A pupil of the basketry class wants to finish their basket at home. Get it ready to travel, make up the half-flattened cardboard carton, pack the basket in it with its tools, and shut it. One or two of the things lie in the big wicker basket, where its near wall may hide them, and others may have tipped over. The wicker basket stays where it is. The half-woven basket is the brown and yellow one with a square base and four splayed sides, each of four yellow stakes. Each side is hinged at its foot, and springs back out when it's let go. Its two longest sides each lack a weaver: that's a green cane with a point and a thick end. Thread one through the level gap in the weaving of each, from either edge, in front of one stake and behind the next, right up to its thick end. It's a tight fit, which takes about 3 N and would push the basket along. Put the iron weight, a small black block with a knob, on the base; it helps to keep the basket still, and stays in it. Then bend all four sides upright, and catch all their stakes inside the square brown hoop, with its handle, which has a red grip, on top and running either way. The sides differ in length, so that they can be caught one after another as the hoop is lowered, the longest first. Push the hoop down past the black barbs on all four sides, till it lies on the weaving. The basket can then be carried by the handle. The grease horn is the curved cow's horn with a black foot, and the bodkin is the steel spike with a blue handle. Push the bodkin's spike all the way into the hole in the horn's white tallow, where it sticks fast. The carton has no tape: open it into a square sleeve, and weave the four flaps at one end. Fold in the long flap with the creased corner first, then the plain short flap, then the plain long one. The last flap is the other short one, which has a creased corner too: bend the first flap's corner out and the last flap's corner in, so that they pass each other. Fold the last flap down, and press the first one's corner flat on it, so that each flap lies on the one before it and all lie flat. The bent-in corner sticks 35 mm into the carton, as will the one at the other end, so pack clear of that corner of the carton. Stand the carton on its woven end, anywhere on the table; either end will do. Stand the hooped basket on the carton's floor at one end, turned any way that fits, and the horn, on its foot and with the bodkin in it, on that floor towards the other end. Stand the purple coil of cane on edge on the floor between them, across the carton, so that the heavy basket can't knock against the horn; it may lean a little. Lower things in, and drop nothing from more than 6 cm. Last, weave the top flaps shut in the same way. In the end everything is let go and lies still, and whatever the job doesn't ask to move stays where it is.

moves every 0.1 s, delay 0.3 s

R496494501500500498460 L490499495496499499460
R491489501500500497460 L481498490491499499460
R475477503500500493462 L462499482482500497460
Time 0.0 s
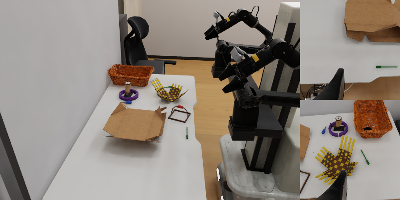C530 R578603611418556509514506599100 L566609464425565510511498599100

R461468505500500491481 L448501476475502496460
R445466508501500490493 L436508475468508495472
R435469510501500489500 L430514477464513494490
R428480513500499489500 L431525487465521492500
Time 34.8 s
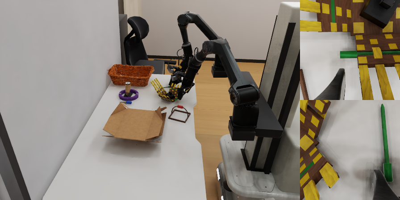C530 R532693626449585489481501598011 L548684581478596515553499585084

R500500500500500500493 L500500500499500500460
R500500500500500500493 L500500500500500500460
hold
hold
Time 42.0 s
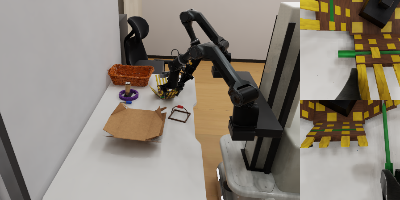C530 R549685619449585485474501597008 L530684578494596526596499528071

R502505498
R501502499
R501500500
R499499500
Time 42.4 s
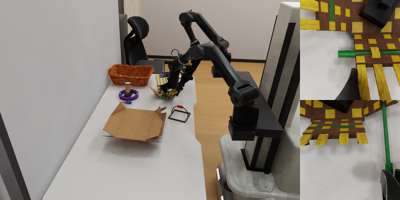C530 R549686619450585486476501597008 L530684578494596526596499528071

R496498500
R493498498
R491499497
R488499497
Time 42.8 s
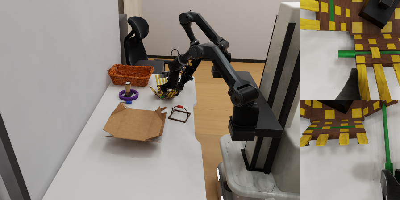C530 R548686619450585486475501597008 L530684578494596526596499528071

R485499498
R483500497
R481499496
R480499496
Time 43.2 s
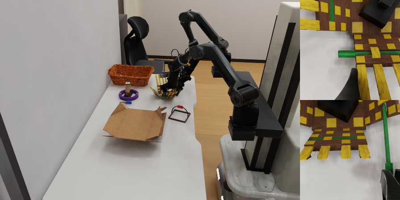C530 R544686618450585486475501597008 L530684578494596526596499528071

R480499496
R478499495
R476499494
R476498495 L504500502
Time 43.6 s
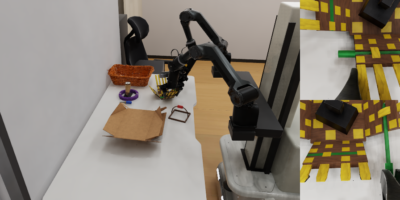C530 R540686616451586486476502597008 L529684577494596526596499528071

R477497495500499503493 L506500503
R476497495500499504493 L507500503
R473497495500499505493 L507500503
R474497495500498505493 L507500503
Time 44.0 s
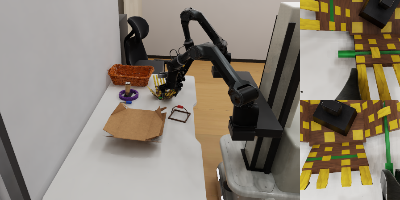C530 R536687615454588487476502597008 L528684576493596526595499531071

R474496495500498506493 L507500503
R474496495500498507493 L507500503
R474496495499498507493 L506500503
R474496495499498508493 L506500503
